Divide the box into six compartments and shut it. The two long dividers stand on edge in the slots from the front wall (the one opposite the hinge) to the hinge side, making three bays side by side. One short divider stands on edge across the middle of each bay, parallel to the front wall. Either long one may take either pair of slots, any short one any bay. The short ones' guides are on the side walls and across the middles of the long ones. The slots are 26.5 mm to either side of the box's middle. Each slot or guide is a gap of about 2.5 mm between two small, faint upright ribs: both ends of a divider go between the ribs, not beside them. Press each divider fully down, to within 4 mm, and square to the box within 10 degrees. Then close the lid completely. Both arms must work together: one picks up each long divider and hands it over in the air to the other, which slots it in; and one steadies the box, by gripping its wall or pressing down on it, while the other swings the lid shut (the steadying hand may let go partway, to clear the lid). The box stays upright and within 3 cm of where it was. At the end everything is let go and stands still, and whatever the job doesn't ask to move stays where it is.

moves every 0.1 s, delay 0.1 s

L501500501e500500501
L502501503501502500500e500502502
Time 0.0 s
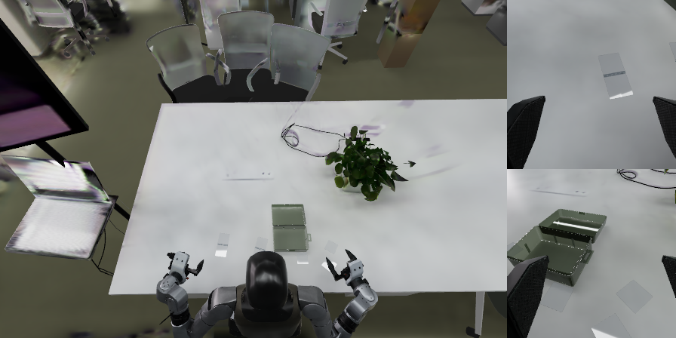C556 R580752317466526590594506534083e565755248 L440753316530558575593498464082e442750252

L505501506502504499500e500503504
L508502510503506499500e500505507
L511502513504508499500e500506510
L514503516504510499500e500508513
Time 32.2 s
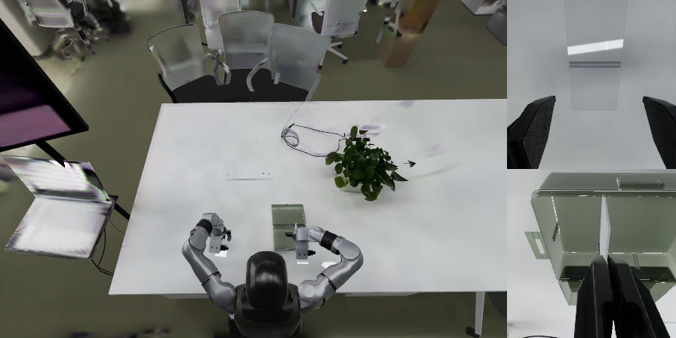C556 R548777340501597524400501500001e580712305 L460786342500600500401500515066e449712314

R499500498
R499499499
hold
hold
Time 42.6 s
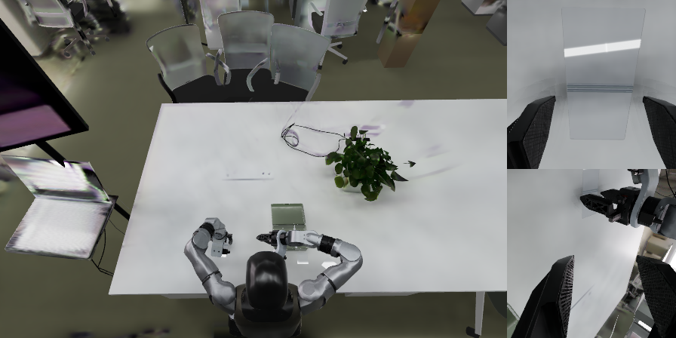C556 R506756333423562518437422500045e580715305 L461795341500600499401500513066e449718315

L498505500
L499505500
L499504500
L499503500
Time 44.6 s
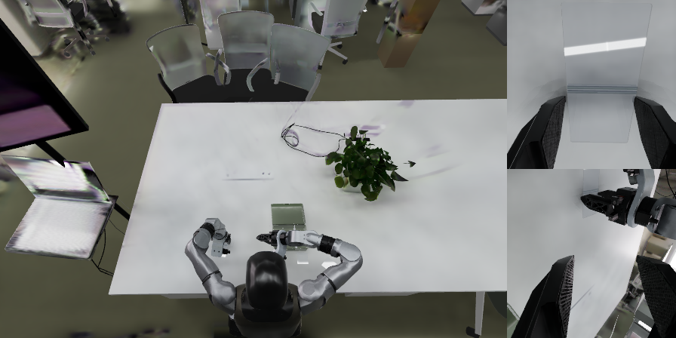C556 R506756333423562518437422500045e580715305 L461797341500600500401500513050e450719315

L499502498499500500492
L499502498499500500492
L499498497
L499494497
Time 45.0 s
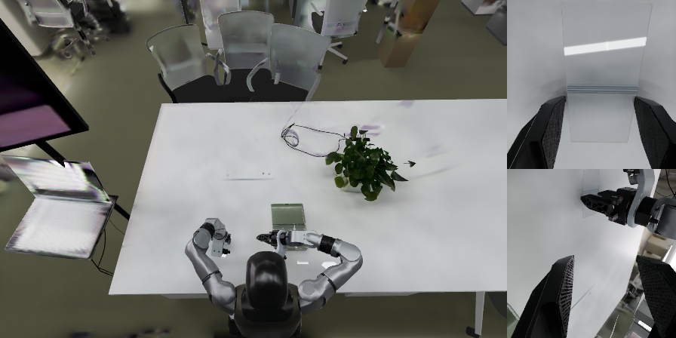C556 R506756333423562518437422500045e580715305 L461797341500600500401500513050e450718315

L499489497
L500483499
L501481501
L502481500
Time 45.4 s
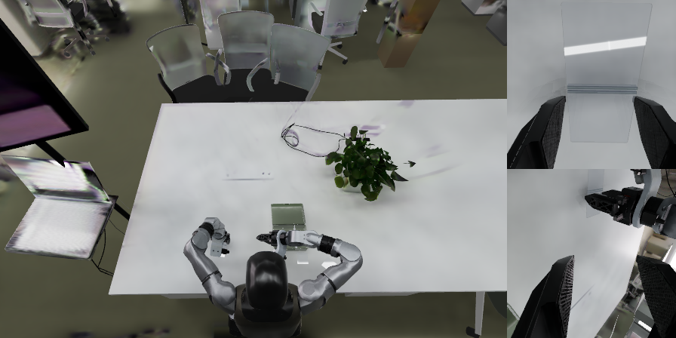C556 R506756333423562518437422500045e580715305 L460793341499600499401499514050e449716315

L502481499
L503480499
L503480499
L503485500
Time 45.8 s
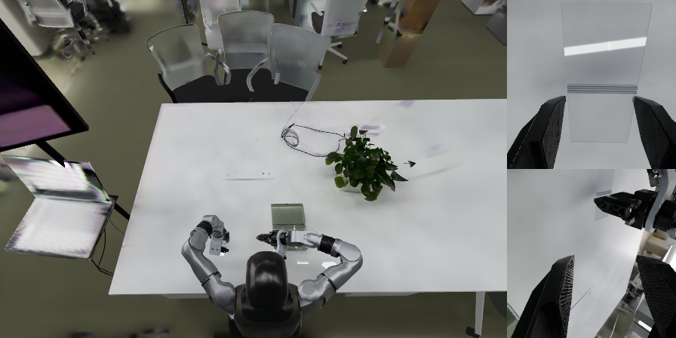C556 R506756333423562518437422500045e580715305 L460787341499600499401499514050e448713314

L503491499
L503495500
L503496501
L502496501
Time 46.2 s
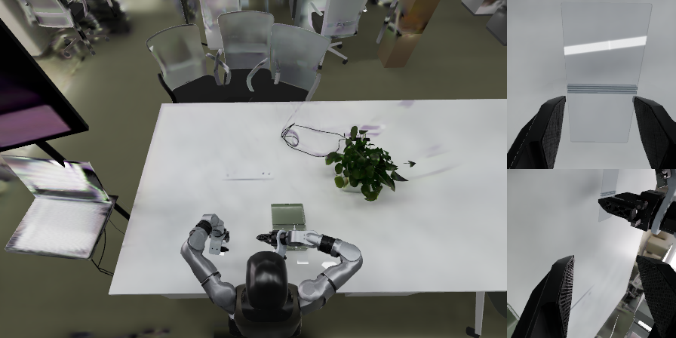C556 R506756333423562518437422500045e580715305 L460786340499600499401499514050e448712313

L502496501
L502497501
L502498501
hold
hold
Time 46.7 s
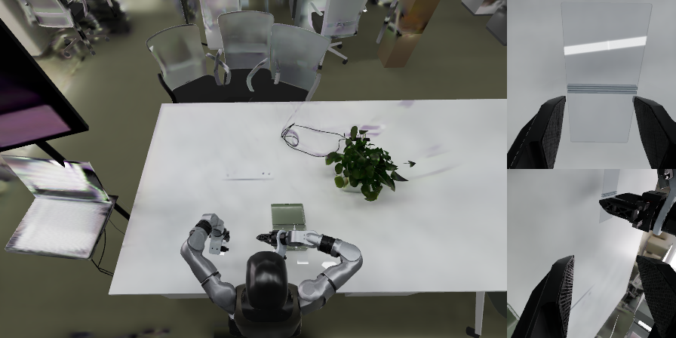C556 R506756333423562518437422500045e580715305 L460785340500600499401500514050e448711313

hold
L512496502501499494490e499499499
L541486503501498480490e500497499
L575468505500497463490e500495499
L595450505499497452490e501495500
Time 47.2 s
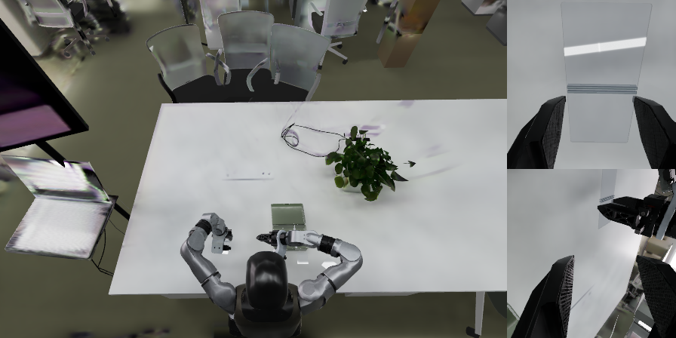C556 R506756333423562518437422500045e580715305 L472781342520598500403519511050e448710313

L591439503499499452490e501495499
L567447501500500464490e501496499
L535469500500500480490e500498499
L514487499500500492490
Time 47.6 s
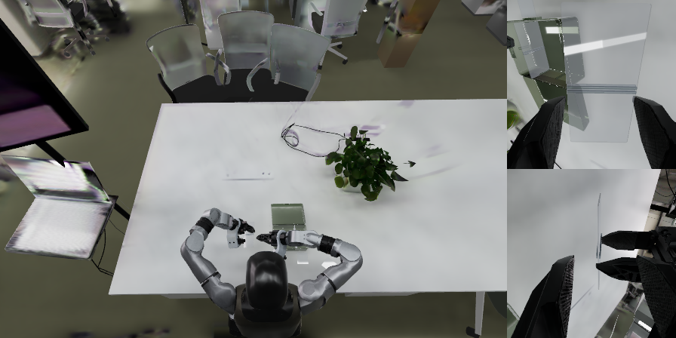C556 R506756333423562518437422500045e580715305 L496764343559580501420559510050e448709313

L505495500500500497490
L503497500
L503497500
L503498501
L502498500
